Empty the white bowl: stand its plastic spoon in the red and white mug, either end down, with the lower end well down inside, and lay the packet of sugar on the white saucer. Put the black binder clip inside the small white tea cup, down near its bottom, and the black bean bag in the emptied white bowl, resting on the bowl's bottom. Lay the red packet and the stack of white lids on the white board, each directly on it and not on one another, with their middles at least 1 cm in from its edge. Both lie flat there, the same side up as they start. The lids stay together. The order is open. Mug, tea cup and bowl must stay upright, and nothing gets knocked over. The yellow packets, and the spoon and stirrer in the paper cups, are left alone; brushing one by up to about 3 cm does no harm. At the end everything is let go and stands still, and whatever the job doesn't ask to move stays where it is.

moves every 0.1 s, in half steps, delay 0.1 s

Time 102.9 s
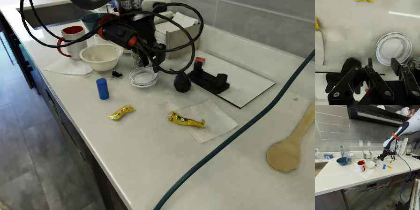C539 R493581393516597519430497571043e412448324

R513546500498500493500
R516540502498500493500
R520534503498498493500
R520528503498498493500
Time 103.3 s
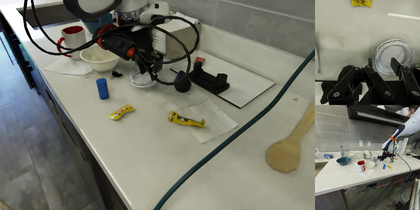C539 R492588393514597518430497572043e413450328

R522524504499498491500
R520524503501498492500
R518524502501498492500
R519520500498498493500
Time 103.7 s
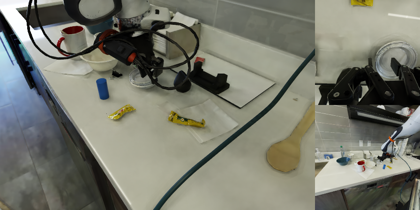C539 R492590393514597519430497571043e414452330

R519514500498500493500
R520508503498500493500
R518506502500500494500
R516504502500500494500
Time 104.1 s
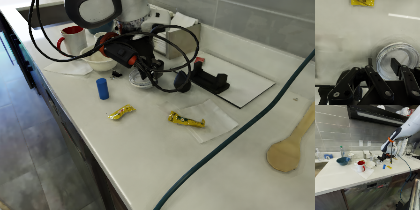C539 R492591393515597518430497571043e415453331

R516506502500500494500
R515506501498498493500
R510504501
R506502502
